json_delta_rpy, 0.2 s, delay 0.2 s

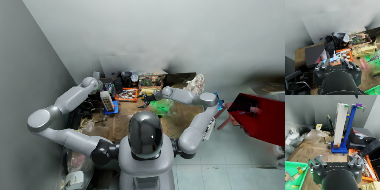R 481 44 184, 2 87 -50, 99 3 10, 92. L 562 262 368, 53 -20 -83, -32 -95 2, 36. Camera -193 9 1502, 49 -1 -87, -6 -100 -2

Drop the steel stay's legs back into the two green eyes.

{"right": {"grip": 0.91}, "left": {"position": {"x": 0.2, "y": 0.0, "z": 0.7}, "grip": 0.34}}
